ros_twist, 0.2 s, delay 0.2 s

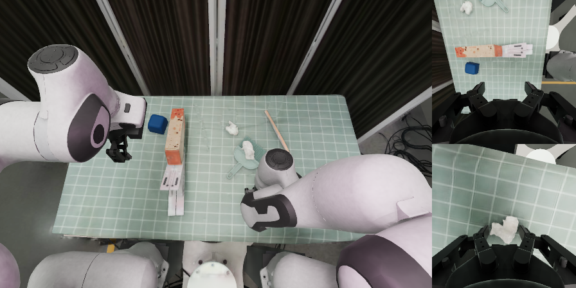R 259 -160 26, -12 -5 -99, -24 97 -2, 64. L 333 257 312, 1 0 -100, -100 -4 -1, 85. Camera 104 4 907, 37 2 -93, 7 -100 0

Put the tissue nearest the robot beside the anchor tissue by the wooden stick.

right_twist: {linear: {x: 0.000, y: 0.000, z: 0.000}, angular: {x: 0.00, y: 0.00, z: 0.00}}
right_gripper: {position: 0.006}
left_twist: {linear: {x: 0.000, y: 0.000, z: 0.000}, angular: {x: 0.00, y: 0.00, z: 0.00}}
left_gripper: {position: 0.085}
